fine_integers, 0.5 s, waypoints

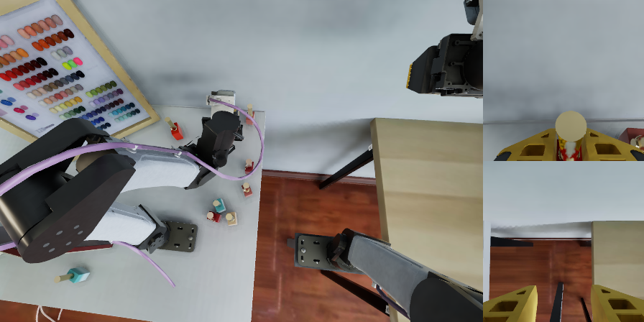R 281 -274 311, 48 1 -88, 1 -100 -1, 34. L 347 81 72, 91 0 -41, -1 -100 -2, 13. Camera 29 -21 606, 31 9 -95, 10 -99 -6
28140,-27427,31103,-30324,-189,-7771,3359,34707,8118,7168,-26251,330,-17059,1291

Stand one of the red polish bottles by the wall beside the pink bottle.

28146,-27424,31118,-30323,-190,-7775,3434,34932,8160,7657,-26121,226,-17506,0
